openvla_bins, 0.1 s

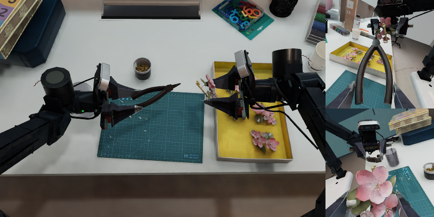R 110 -37 713, -99 2 16, 10 -69 71, 59. L -64 -20 740, 99 -5 10, 10 73 -68, 49. Camera 851, 2 -43 -90

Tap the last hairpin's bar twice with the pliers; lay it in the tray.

137 133 134 127 136 128 134 128 130 132 130 121 126 86
